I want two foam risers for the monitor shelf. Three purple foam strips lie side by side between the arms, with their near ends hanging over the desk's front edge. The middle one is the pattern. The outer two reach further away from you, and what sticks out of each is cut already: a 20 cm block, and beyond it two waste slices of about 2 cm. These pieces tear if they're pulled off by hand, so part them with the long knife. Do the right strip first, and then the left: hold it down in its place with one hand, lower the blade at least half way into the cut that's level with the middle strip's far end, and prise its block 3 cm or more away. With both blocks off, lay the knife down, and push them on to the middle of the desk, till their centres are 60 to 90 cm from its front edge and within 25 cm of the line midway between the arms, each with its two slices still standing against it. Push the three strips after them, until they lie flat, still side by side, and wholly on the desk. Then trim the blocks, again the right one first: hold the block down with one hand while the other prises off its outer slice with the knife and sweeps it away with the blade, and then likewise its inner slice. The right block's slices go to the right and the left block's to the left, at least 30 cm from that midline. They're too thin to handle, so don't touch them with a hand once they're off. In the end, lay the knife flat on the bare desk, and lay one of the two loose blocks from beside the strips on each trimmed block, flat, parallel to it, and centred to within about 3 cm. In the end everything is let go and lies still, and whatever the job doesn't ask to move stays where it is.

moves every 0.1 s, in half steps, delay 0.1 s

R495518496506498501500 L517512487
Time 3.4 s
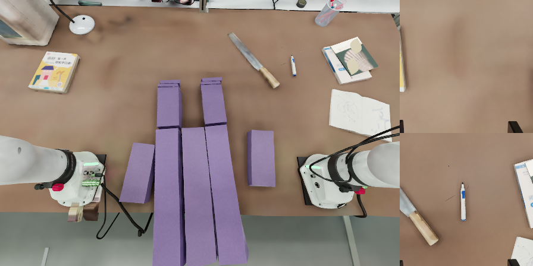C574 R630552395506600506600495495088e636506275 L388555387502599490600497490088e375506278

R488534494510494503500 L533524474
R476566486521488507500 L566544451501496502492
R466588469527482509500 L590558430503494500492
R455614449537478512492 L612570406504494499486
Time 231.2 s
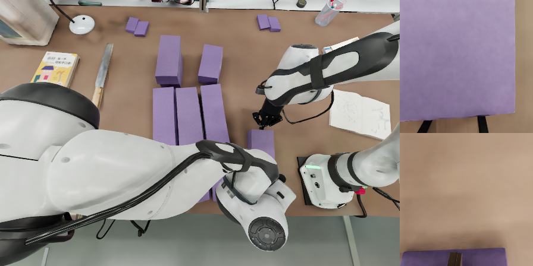C574 R576668303498591459600499493000e612510273 L571668238540590518592460493039e448551255

R494434469 L493442521
R496440468 L490450520
R499450466 L485462519
R504462466493500501500 L479478522502496506500
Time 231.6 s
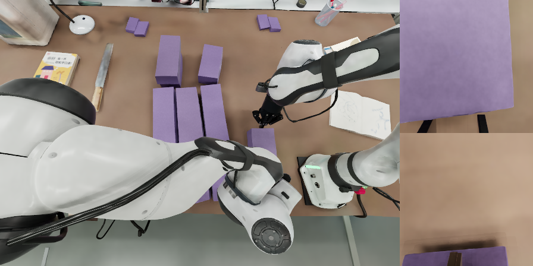C574 R574663303497592461600500492000e617508272 L574662238543589517591458493039e447549255

R510472467493500498500 L477488523502498506500
R511478469493498498500 L476492524502496506500
R511480469493498498500 L476492524502496506500
R507480469493498498500 L476492524502496506500
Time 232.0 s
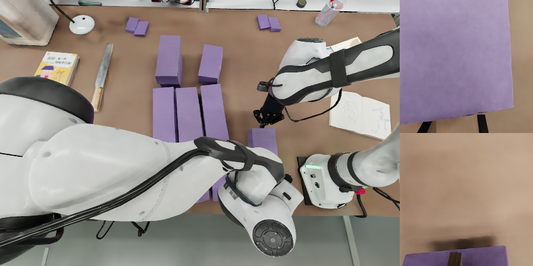C574 R574662303496592460600501492000e620508271 L574661238542589517591458493039e447549255

R505482471493498498500 L478492524502496506500
R504482472493500498500 L478490524502496506500
R502482473 L478490524502496506500
R502482473 L480490526502496506500
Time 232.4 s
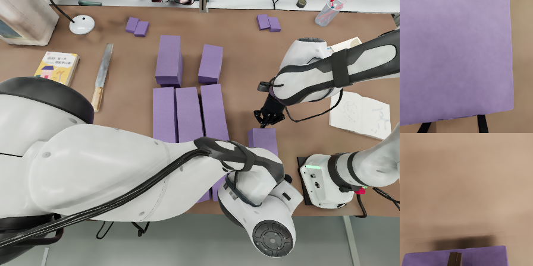C574 R575662302496592460600500492000e621507271 L573662238542589517591458493039e447549255

R503482475 L480490526501496504500
R501464479 L478470530501498504500
R499444483496498501500 L476452534
R494410492 L472416542
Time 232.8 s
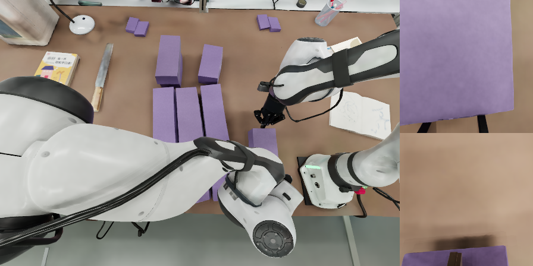C574 R575661302497592460600500492000e622507271 L573661238542589517591458493039e446548256

R487380500496500505500 L466390551502498506500
R481370517498502507500 L456384567501498507500
R476374531499504508500 L445390583501498507500
R468404557500504510500 L432422608501498507500
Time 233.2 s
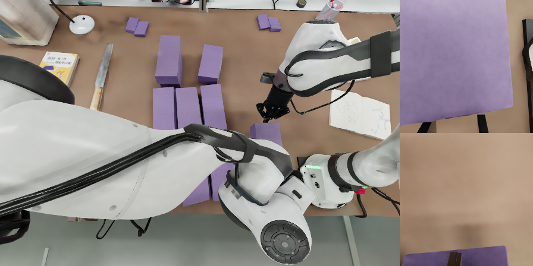C574 R572647307494592461600503492000e634505269 L573645242543589516590458493039e442540259

R463434577502502509500 L420452628501498507500
R459466595503502508500 L411480647499500508500
R454488604503498508500 L409492657498502507500
R447504612501498507500 L407496661496502505500
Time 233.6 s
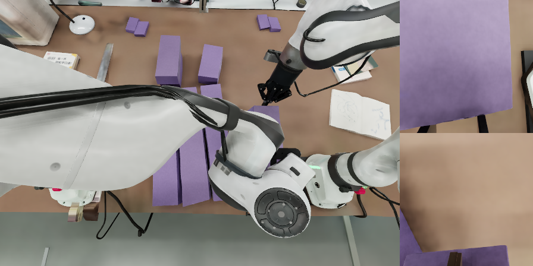C574 R567637322485593467599512489000e636505269 L565640258541590516591459492039e435531266

R440516615501498507500 L408494662
R437522617501500507500 L410488661497500502500
R433524615501498507500 L413484659498502501500
R431522614501498507500 L414480657
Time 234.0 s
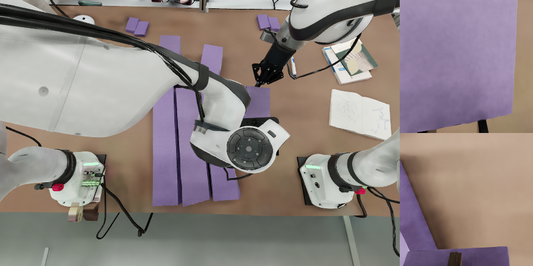C574 R560637343477594474597520488000e624508274 L555642279540590514591461490039e428527275

R431520614499498508500 L418478655498502501500
R427516612500498510500 L419478654
R424516612499498511500 L422476654497500500500
R422518611500498513500 L424478653
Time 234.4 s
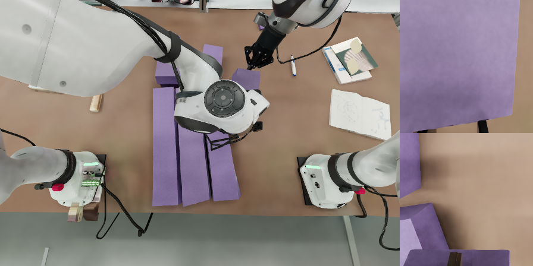C574 R554637361472594479596526486000e612513281 L547642297539591512592462489039e422524282

R419518611500498513500 L425478652498500497500
R416520610500498513500 L427478650
R416520610498498514500 L428476649498500497500
R413520610499498516500 L430476648499500496500
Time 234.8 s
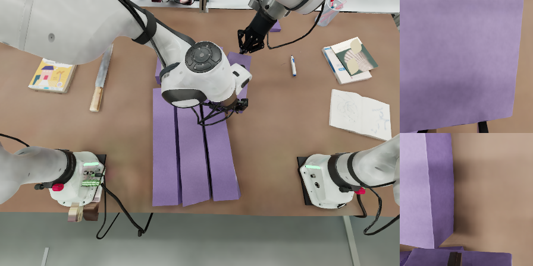C574 R545637383464592487593534485000e602522291 L535643320539592510592463487039e414523292

R412520611499496516500 L433474648498500494500
R412522611499496516500 L434476647
R412522611499496516500 L437478647496500495500
R410524613499496516500 L440482648
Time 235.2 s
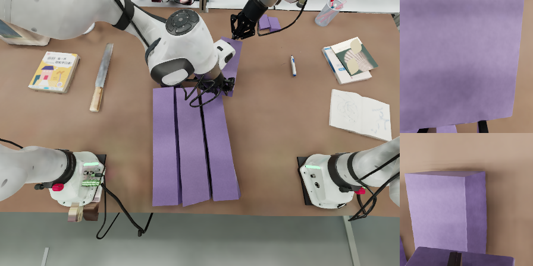C574 R538637403457590493590541484000e597532301 L525642340539592509591462485039e407523300

R410524613501496517500 L446486646495500496500
R418528596499496516500 L462492628496500495500
R424534579498496514500 L476500610495498494500e481528547
R439548545495496509500 L498514572494498492500
